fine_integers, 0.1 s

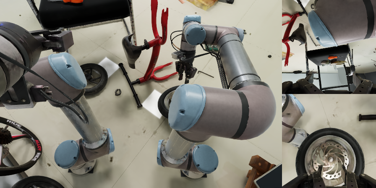R 402 -250 221, -47 -3 -88, 75 51 -42, 44. L 184 198 709, 86 21 -47, -16 98 14, 88. Camera -95 -36 939, 49 3 -87, 3 -100 -1
40237,-24952,22060,-13268,-23572,3707,4403,18393,19816,70870,-876,20660,2433,8760

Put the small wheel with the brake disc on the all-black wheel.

39485,-25025,20630,-13268,-23539,3754,4384,18371,19794,70934,-861,20632,2445,8760
